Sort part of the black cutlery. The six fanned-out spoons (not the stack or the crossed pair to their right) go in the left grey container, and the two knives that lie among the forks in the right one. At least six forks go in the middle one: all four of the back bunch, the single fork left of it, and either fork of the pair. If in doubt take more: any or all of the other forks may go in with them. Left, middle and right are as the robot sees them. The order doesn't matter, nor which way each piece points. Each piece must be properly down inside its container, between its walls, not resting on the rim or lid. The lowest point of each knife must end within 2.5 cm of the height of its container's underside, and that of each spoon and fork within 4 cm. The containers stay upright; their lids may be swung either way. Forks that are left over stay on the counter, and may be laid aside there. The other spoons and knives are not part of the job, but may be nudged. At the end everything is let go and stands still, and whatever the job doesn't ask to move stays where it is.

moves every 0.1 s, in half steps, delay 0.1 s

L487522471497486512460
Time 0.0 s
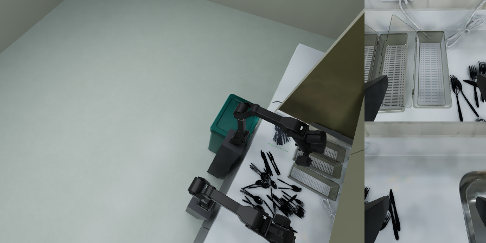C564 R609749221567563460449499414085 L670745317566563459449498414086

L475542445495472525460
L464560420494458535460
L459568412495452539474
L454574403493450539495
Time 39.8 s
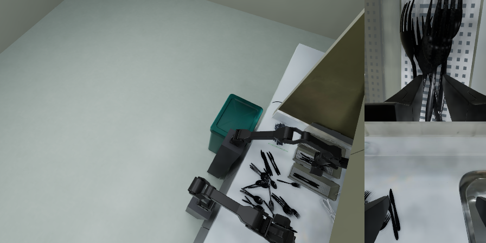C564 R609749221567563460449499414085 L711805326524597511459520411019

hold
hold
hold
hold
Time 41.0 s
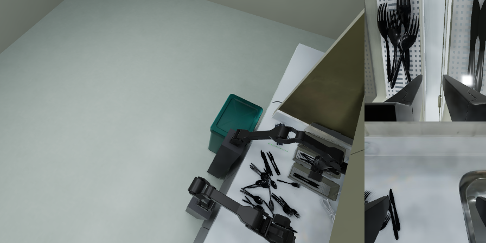C564 R609749221567563460449499414085 L694788312523597505451516415019

L401510413493522511500
L401512411493522511500
L399512413493520511500
L399510413495520511500
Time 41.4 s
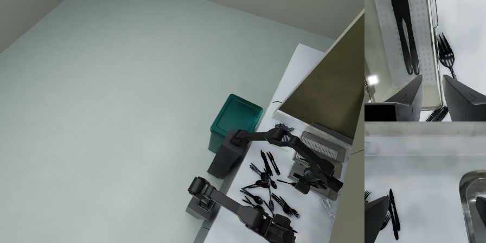C564 R609749221567563460449499414085 L674790294516599498437508423019

L401514415495520513500
L405518417493520511500
L430536434495516509500
L450552450497512506500
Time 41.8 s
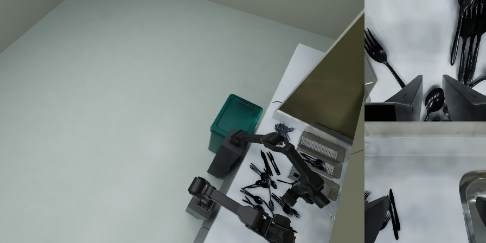C564 R609749221567563460449499414085 L654793277508599493427501432019

L479554474498506504500
L495546489
L504532500
L502522500
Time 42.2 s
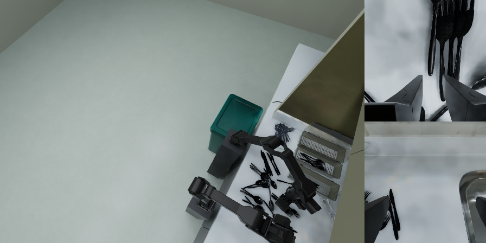C564 R609749221567563460449499414085 L650803273505600491425498434019

L500510500
L500504500
hold
hold
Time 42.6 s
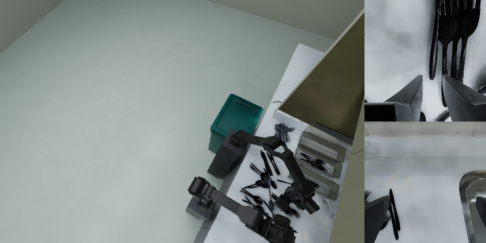C564 R609749221567563460449499414085 L650805273505600491425498434019

hold
L504516500
L506532499500502500500
L506534501
L502526500
L500518500
